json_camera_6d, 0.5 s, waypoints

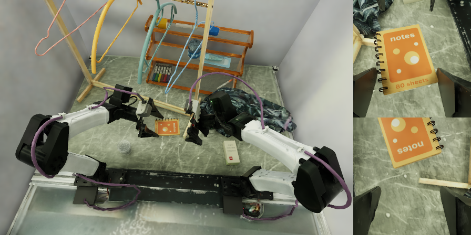R 53 49 797, -80 12 59, 25 -83 50, 85. L -74 34 808, 94 28 17, -17 86 -48, 85. Camera 841, 1 -52 -85
{"right": {"position": [0.053, 0.049, 0.797], "rotation": [-0.543, -0.550, -0.634, 0.249, -0.827, 0.504], "gripper": 0.085}, "left": {"position": [-0.074, 0.034, 0.808], "rotation": [0.280, -0.420, -0.863, -0.172, 0.863, -0.475], "gripper": 0.085}}

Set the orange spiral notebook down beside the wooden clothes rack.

{"right": {"position": [0.055, 0.051, 0.799], "rotation": [-0.550, -0.557, -0.623, 0.257, -0.822, 0.508], "gripper": 0.086}, "left": {"position": [-0.077, 0.052, 0.804], "rotation": [0.274, -0.466, -0.841, -0.218, 0.822, -0.526], "gripper": 0.064}}
